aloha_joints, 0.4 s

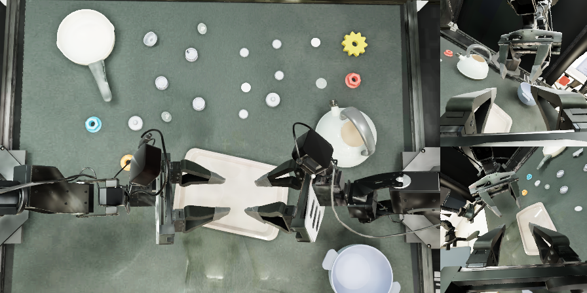R joints 0 -17 49 -47 0 87, 0 -63 180, 0 85 -53, 76 -35 -56, 51. L joints -1 3 50 -2 -47 -29, 4 -4 180, 3 -100 -7, -85 -6 53, 51. Camera 7 17 856, 11 -3 -99, 0 -100 3
[-0.019, 0.050, 0.865, -0.040, -0.815, -0.508, 1.00, -0.007, -0.299, 0.852, -0.824, -0.007, 1.517, 1.00]

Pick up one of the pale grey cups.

[-0.025, 0.116, 0.924, -0.038, -0.978, -0.362, 1.00, -0.012, -0.240, 0.755, -0.399, 0.161, 0.928, 1.00]
